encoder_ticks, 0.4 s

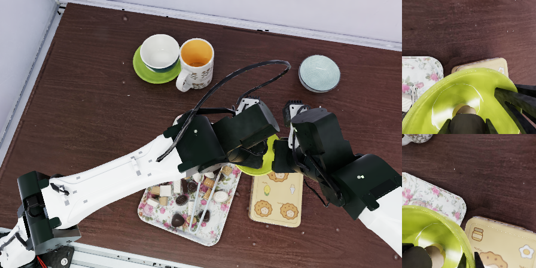R joints 39 97 77 -40 -1 27, 336 -138 134, 38 31 -87, 24 -94 -23, 7. L joints -56 134 131 -55 2 -51, 321 -82 143, 26 -45 -85, -15 -89 43, 33. Camera 147 2 753, 29 6 -95, 18 -98 0
2489,3153,2926,1594,2042,2355,7,1413,3573,3540,1419,2076,1467,33

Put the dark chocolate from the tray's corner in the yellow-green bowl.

2489,3153,2926,1592,2042,2355,0,1421,3572,3549,1429,2091,1475,43
